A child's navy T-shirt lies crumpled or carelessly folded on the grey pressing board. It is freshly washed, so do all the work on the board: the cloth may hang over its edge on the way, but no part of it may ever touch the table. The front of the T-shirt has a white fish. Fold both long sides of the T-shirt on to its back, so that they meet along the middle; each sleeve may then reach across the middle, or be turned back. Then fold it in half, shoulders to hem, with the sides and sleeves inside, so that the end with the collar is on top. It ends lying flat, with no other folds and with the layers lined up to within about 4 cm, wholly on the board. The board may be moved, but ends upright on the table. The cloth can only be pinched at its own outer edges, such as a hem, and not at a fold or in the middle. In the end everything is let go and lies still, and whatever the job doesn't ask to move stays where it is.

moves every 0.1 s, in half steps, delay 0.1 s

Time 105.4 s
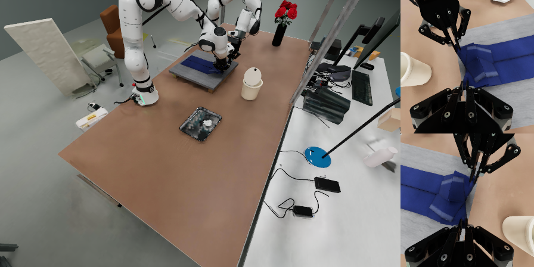C554 R539681532518594530594492468012e430555497 L555677558475590465431508572012e597588694

R463364531488508481490 L480392553500496472490
R460364527488508481490 L482396557500496472490
R460366516488508481490 L492404560501494471490e417388564
R463368508488508481490 L498408562501494471490e414394565
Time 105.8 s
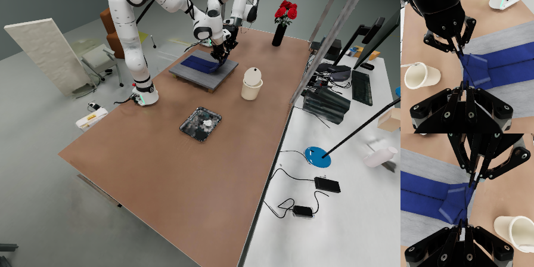C554 R535664537526594523593483467012e417550496 L550658559483590460431519570012e590576699

R465368507488506481490 L502410559504494470490
R465368507489506484490 L504414556504494470490
R470402503493506489490 L508450549507494476490
R474436496497504493490 L512486542509494482490
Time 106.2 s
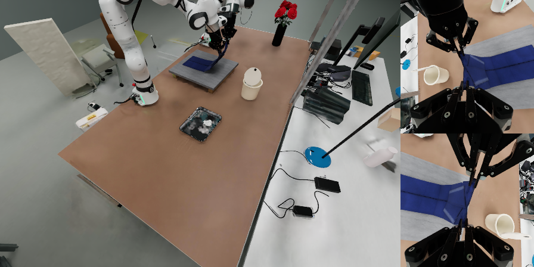C554 R533647540534593516590473467012e407547493 L547641562493589455432528568012e584568705

R482466491 L517516538512496488490
R486484489 L518526536512498491490
R490488489 L516524535511498493490
R490486489 L517522534511498493490
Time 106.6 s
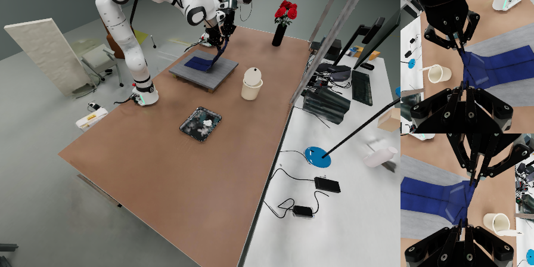C554 R531645540535592516590472467012e403547492 L547640563496590456432529567012e581565707

R492484490 L514518527509498493490
R491486492 L510510518506500494490
R494490494 L505504510503502495490
R496496495 L502502504
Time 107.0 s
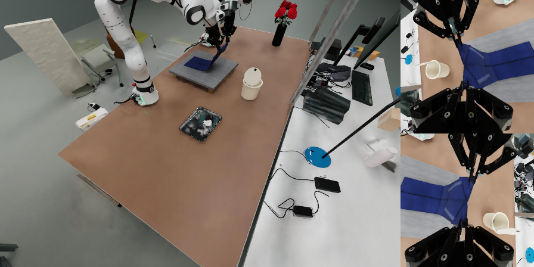C554 R530643539535592516590472466012e401547491 L549643567498591460431528567012e579563708

hold
R501502498
R504502498
R505502499
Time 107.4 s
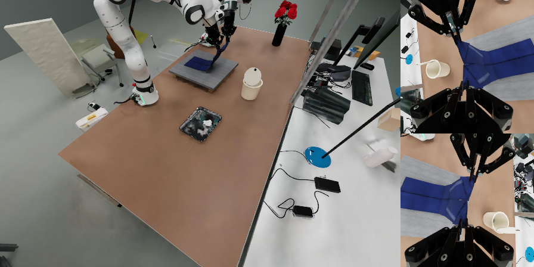C554 R530643539535592516590472466012e400547491 L549643567499592460432529568012e578562708

R504502500
R504502500
R503502502
R503502502
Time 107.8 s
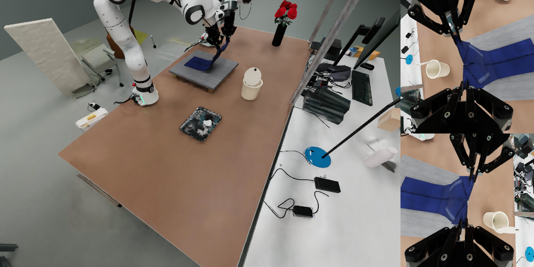C554 R530643538535592515590472466012e400547491 L550643567499592460432529568012e578562709

R503502502
R503502502
R503502502
R503500502
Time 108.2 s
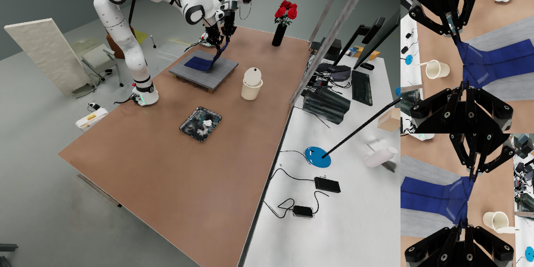C554 R530643538535592515590472466012e400547491 L549642567498591460432529568012e578563709

R503500502
R503500502
R503500502
R503498502
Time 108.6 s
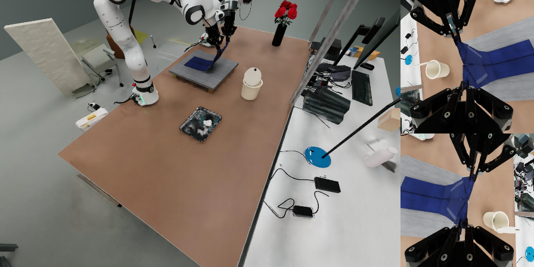C554 R530643538535592515590472466012e401547491 L549643567498591460432528568012e579563709

R503498502
R503498502
R503498502
R503498502
R503498502
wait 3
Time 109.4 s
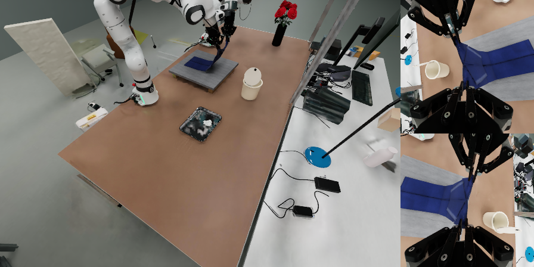C554 R530643538535592515590472466012e401547491 L549643567498592460432528568012e579563709

hold
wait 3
R476508516495500492490 L477506514493500491490
R453516532490498485490 L453514528489502484490
R445520537491500483490 L445516533487500483490
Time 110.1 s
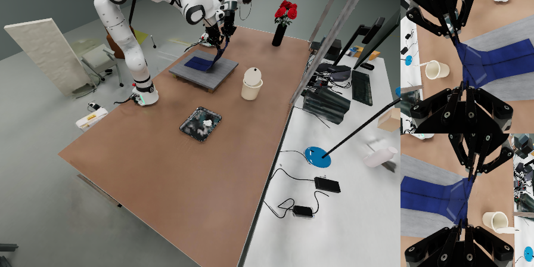C554 R530643540537592513589469467012e400547491 L547643567500591459434531569012e578562709

R423524542492500479490 L435522542484498481490
R414520539491500476490 L434524547482496480490
R422514528493500477490 L444520539483496482490
R416512527489502475490 L439522543482496480490
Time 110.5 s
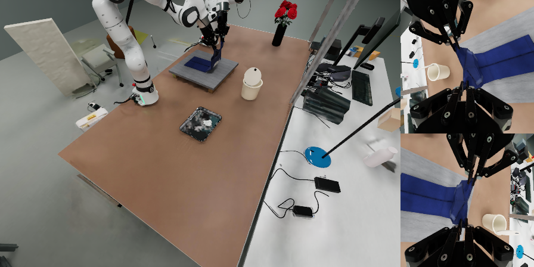C554 R523647547544589510587460471012e396547492 L539646573507588453438540568012e574559712

R416512524488502474490 L435520545480496479490
R432508513490504478490 L448516536484496484490
R427510517488504477490 L443518540483496482490
R424510517488504474490 L439520543481498481490
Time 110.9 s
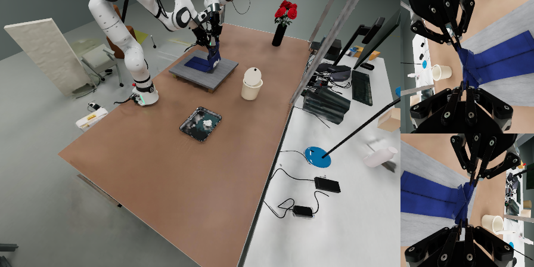C554 R512649554554584504582449475012e388547495 L529648579518583447444553564012e566555715

R438508510490504478490 L452516534485498486490
R433516514488502474490 L446524540484498484490
R432520513485502470490 L446526542482496480490
R448516506489502475490 L461522535484496484490
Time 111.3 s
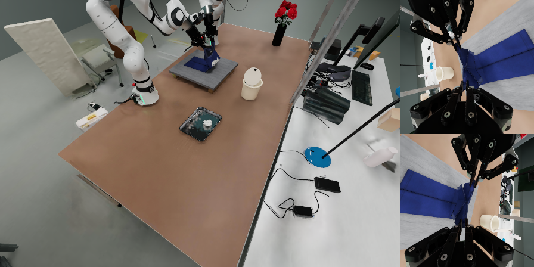C554 R503652560563578499576439479012e380549499 L520651584525576440451563560012e560552716

R444524508489502472490 L454530538482496480490
R444528508486502468490 L451536538478496478490
R438538514482502464490 L444544543476498474490
R431544517479502462490 L434550547475498471490
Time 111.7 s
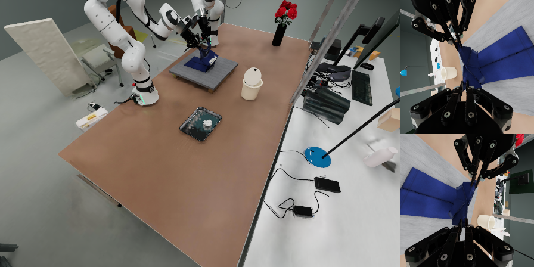C554 R495657566571570495569429484012e372552506 L513655590533567434459574554012e553550714

R436544513476502458490 L434554544475498468490
R445542506476504455490 L436556541473498467490
R455542501474504454490 L444556534472498465490
R462542501472504453490e405588576 L449558530471498464490
